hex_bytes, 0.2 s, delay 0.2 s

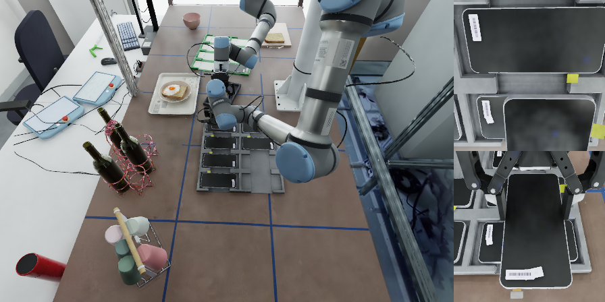R -40 908 971, -3 89 -46, -100 -1 4, 88. L -44 909 851, 1 94 35, -100 0 5, 76. Camera 995, -1 82 58, 100 1 0

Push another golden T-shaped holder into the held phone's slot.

81C7AF7DC8236197FB7A180080080080080080097A
